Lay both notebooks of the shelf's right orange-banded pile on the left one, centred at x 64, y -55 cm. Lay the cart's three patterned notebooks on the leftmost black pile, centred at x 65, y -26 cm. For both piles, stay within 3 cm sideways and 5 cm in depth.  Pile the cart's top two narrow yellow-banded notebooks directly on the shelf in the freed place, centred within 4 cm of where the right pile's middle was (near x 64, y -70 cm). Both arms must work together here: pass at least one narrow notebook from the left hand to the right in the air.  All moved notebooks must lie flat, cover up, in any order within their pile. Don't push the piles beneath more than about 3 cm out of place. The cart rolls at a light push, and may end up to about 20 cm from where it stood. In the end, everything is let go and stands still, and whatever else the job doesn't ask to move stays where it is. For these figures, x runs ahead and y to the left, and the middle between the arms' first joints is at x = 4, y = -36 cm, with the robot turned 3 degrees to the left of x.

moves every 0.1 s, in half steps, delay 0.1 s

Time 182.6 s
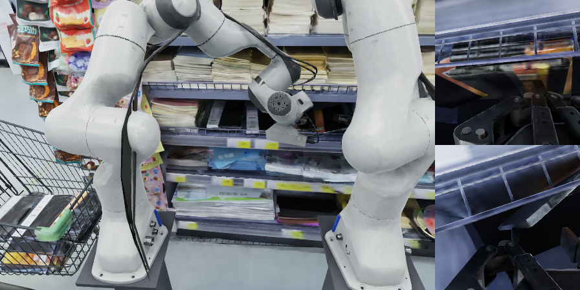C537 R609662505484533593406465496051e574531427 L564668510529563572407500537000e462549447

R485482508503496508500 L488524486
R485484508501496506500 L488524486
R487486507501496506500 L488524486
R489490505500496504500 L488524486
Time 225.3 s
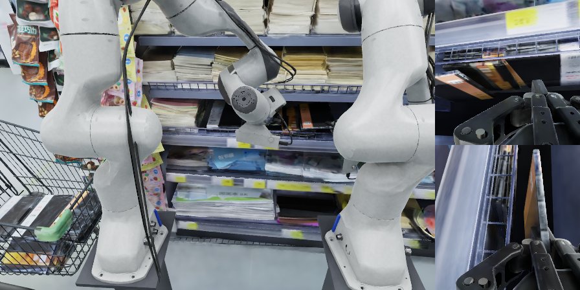C537 R592662496444507583493400503008e594544440 L537654488528565571407500537000e450523424

R462462512504512500491 L498496500
R471464511504512496491
R481466510505512495491 L500504500
R485468510505512493491 L502504500
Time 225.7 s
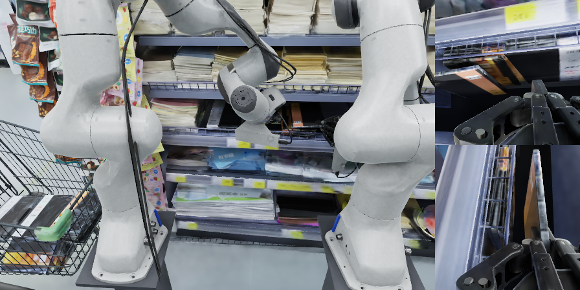C537 R584662497444507583493400504008e590542439 L536652488528564572407500537000e450522423

R491468509505512493491 L504504500
R493470509503510492491 L504504500
R493470511503510490491 L504504500
R492472513503510488491 L504504500
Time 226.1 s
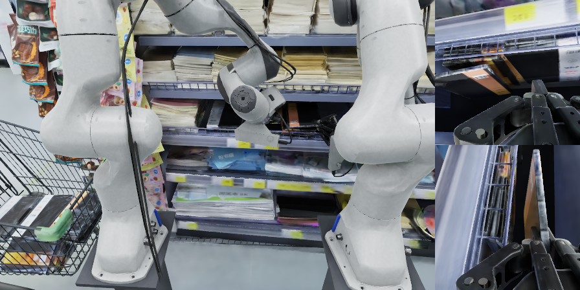C537 R581662498445508583491400504008e588540437 L536652488528564572407500537000e450522423

R492472515503510488491 L504504500
R492472515505510491491 L504504500
R496472514505510493491 L504504500
R503474510505510495491 L504504500
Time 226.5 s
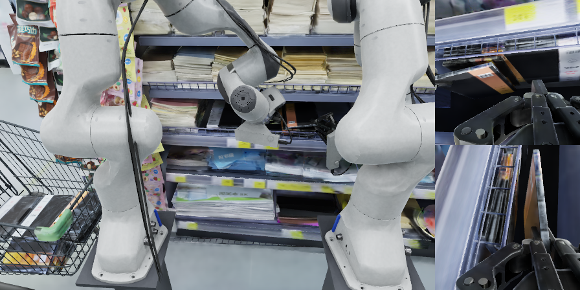C537 R579662499445512583487401505008e586538436 L536652488528564572407500537000e450522423

R500500500500500500491 L500500500
R500500500
hold
hold
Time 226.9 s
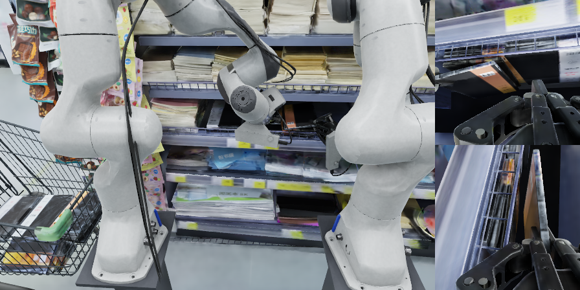C537 R578662498444513582486401506008e586538435 L536653488528564571407500537000e450522423

R504498502
R504498502
R504490502
R504482500504504500491
R506476501506506501491
R506468501508506501491
R506466503508508499491
R507462505508508497491
R507462509509510495491
R509460511507510493491
R509464513505510491491
R509468513503510488491
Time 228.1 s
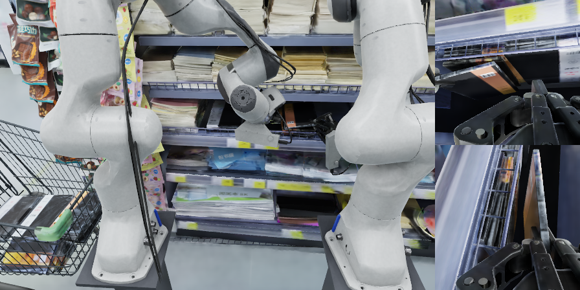C537 R578662499445513582484401505008e586537435 L536653488528564571407500537000e449522423

R509468513501508488491
R508470515501508488491
R510472515502508486491
R512472518502508486491
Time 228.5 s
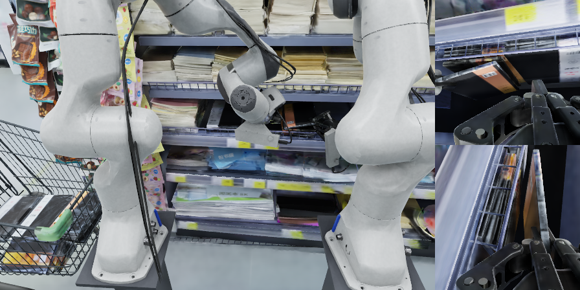C537 R578662500445516582480402506008e585535433 L536653488528564571407500537000e449522423

R512472514503508490491
R513472512503508492491
R513472508505508495491
R513474506504508496491
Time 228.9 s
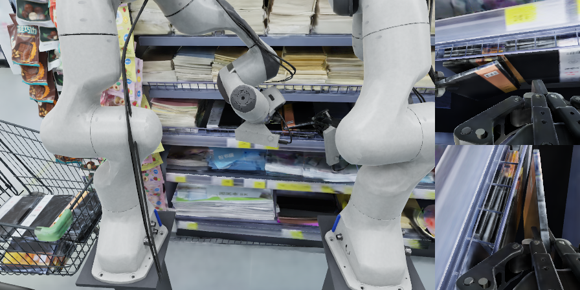C537 R578662502446519582476403507008e585533431 L536653488528564571407500537000e449522423

R513472506504508496491
R513474506504508496491
R512474503504508496491
R504480496504506498491
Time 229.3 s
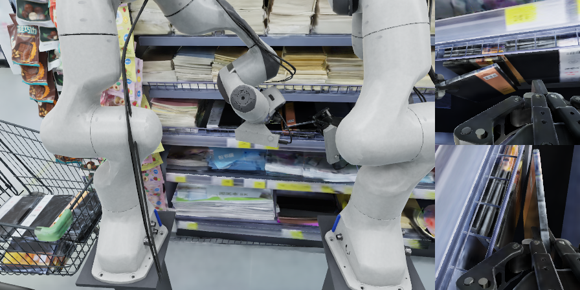C537 R579660503448519583475403507008e584532430 L536653488528564571407500537000e449522423

R501486492
R499494490
R501500494
hold
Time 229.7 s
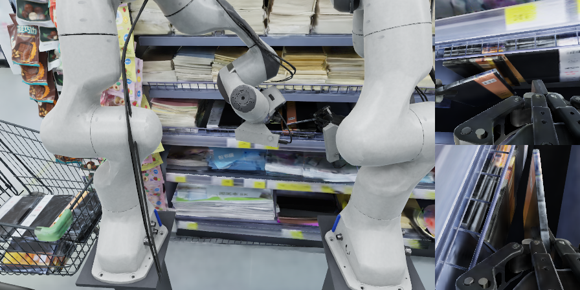C537 R579658502450519584475403506008e584531428 L536652488528564571407500537000e449522423

hold
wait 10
R500504500
hold
hold
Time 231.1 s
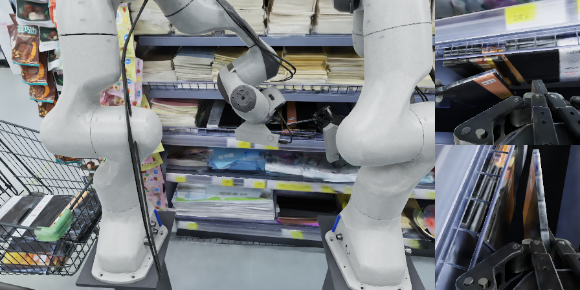C537 R579658502450518585475403506008e584531428 L536652488528564571407500537000e449522423

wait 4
R498500502498500498491
R498504504496500496491
R496506504495500493491
R493508505493500491491
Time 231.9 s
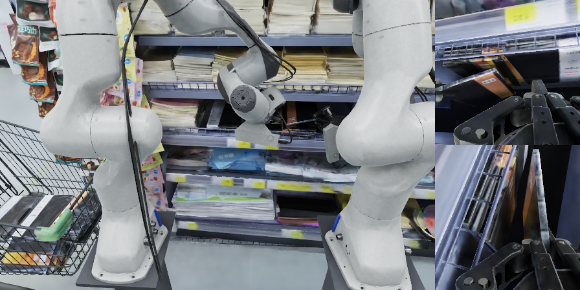C537 R579658503450519584474403506008e584531429 L536652488528564571407500537000e449522423

R491508505491498489491
R487506505491498489491
R487502505493498491491
R490496501497500494491
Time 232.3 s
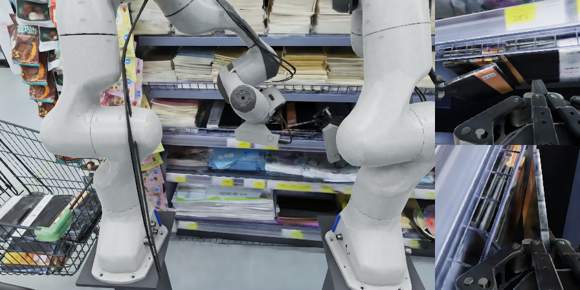C537 R579660503450523584471405508008e583531428 L536652488528564571407500537000e449522423

R492496499
R494496497
R494496497
R494496497
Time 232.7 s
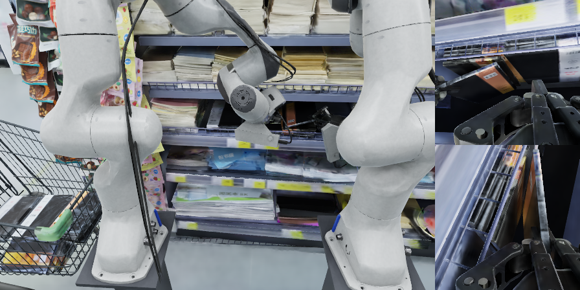C537 R579660504450523584470405509008e582530428 L536652488528564571407500537000e449522423

R495498495
R497498494
R497500494
R499500494
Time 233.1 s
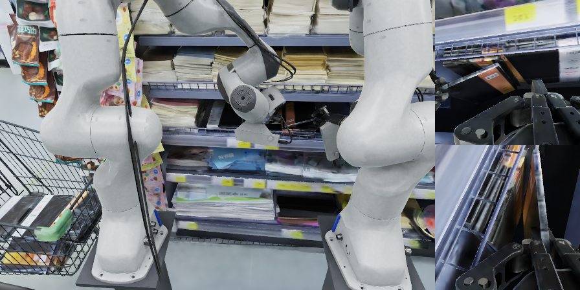C537 R578660504451525583468406509008e582529427 L536652488528564571407500537000e449522423

R500500496
hold
hold
hold
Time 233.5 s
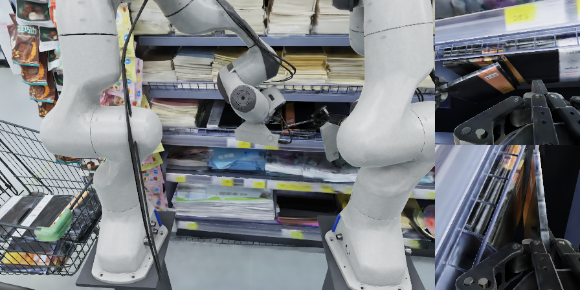C537 R578660503451525583469406510008e582529426 L536652488528564571407500537000e449522423

hold
R500500498498500502514
R500498496498502502505
R503500492496502502508
R505500489494502499500
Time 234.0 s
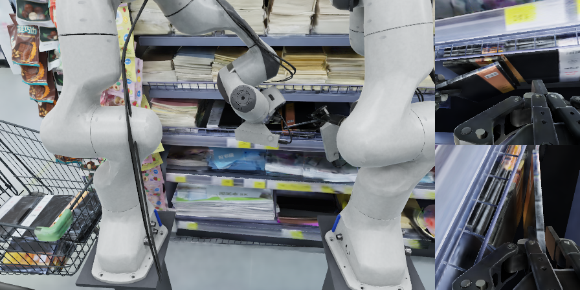C537 R578660503451525583469406510015e582529426 L536652488528564571407500537000e449522423

R510502485490502501506
R512502483486504502500
R514502482481504506500
R515502480479504508500
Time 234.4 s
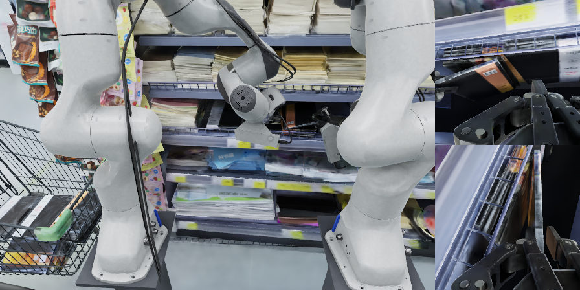C537 R579661501452529583468406515019e582527425 L536652488528564571407500537000e449522423

R515502480479504510500
R513502477479502510500
R513500475481500508500
R513500475485500508500
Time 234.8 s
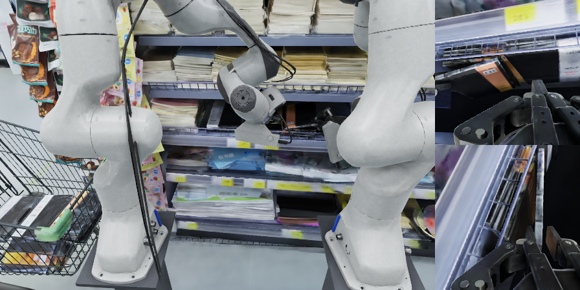C537 R581663498455536582470408524019e583525422 L536652488528564571407500537000e449522423

R515492476489500509507
R515488474491500509507
R521476462491500509510
R528462455493500509505
